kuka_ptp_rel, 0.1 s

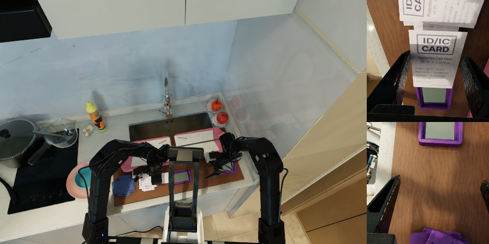R joints 20 111 -75 26 41 -85, 322 -102 68, -18 72 -67, 97 25 0, 86. L joints -44 106 -72 39 17 -141, 267 128 60, -1 0 -100, 99 17 -1, 52. Camera -104 2 1071, 57 1 -82, 4 -100 1

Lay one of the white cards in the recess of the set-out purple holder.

R: GRIP(85.9)
L: PTP_REL {A1 -1.41, A2 2.42, A3 -4.15, A4 2.21, A5 0.46, A6 -2.22}
L: GRIP(41.1)
